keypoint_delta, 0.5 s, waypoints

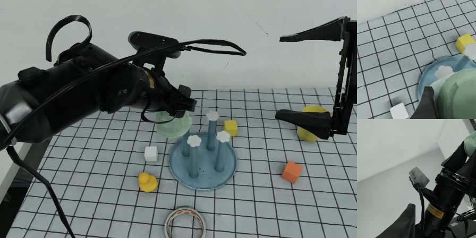R 144 231 285, -89 24 39, 6 91 -41, 100. L -31 331 365, 29 73 62, 90 0 -43, 59. Camera 586, -3 73 68, 100 4 0

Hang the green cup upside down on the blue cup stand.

R500500500500496502500504498 L537515567479515497487514484
